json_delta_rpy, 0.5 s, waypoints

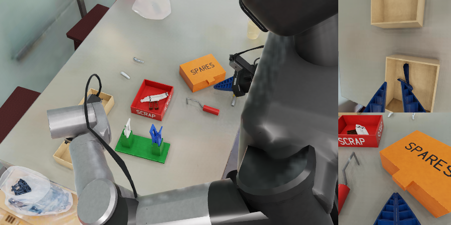R 208 -339 27, 82 12 -56, 15 -99 0, 0. L 545 53 80, 43 -25 -86, -90 -5 -44, 20. Camera 85 414 937, 22 -53 -82, -92 -38 0

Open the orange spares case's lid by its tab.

{"right": {"position": {"x": 22.0, "y": -17.6, "z": 36.4}, "rotation": {"roll": -0.1, "pitch": -0.2, "yaw": 0.2}}, "left": {"grip": 0.21}}
